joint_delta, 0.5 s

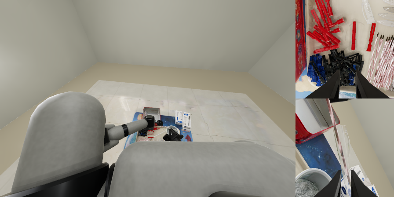R joints 50 23 -6 -115 -58 -11 13, 357 -126 157, 96 18 -23, 29 -52 80, 11. L joints -15 25 -62 -95 -41 57 -57, 391 49 103, 0 -2 -100, -100 -4 0, 17. Torso joints 560. Base. Camera 66 61 808, 70 0 -71, 1 -100 0

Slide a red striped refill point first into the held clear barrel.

R500497503509498506496489 L480522479459509531476501 B500500500
